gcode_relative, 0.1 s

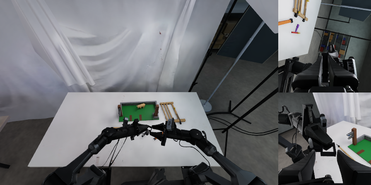R 188 -34 310, 29 93 -23, 89 -34 -29, 45. L 205 11 309, 29 -92 -26, 25 -19 95, 12. Camera -99 50 967, 66 -1 -75, -2 -100 -1

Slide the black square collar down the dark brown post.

T1 G91 G1 X-0.2 Y-0.4 Z0.1 A0.0 B0.0 C0.0 S44.2
T2 G91 G1 X0.0 Y0.0 Z0.0 A0.0 B0.0 C0.0 S0.0
